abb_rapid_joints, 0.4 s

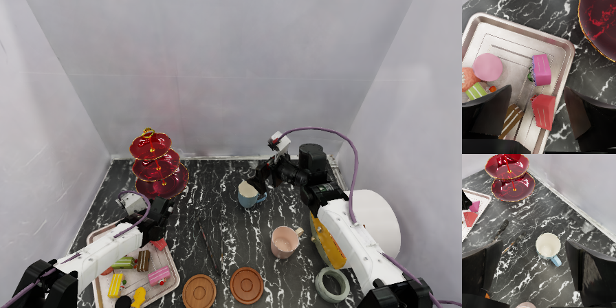R joints 12 88 80 -11 -36 -11, 428 -123 295, 63 72 -27, 75 -66 -1, 94. L joints -22 90 56 -32 -50 -60, 342 285 93, 54 61 -58, 76 -65 1, 77. Camera -52 -33 857, 70 0 -71, 0 -100 0
T_ROB_R: MoveAbsJ [12.0,88.3,80.3,-11.1,-36.1,-10.8], vmax, fine, tool0;
T_ROB_R: g_MoveTo 93.6;
T_ROB_L: MoveAbsJ [-21.6,89.6,56.2,-32.4,-49.9,-60.3], vmax, fine, tool0;
T_ROB_L: g_MoveTo 77.4;

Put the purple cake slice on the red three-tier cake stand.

T_ROB_R: MoveAbsJ [12.1,87.9,80.5,-8.6,-39.5,-9.9], vmax, fine, tool0;
T_ROB_R: g_MoveTo 94.0;
T_ROB_L: MoveAbsJ [-21.6,89.5,56.0,-32.4,-50.2,-60.0], vmax, fine, tool0;
T_ROB_L: g_MoveTo 76.6;
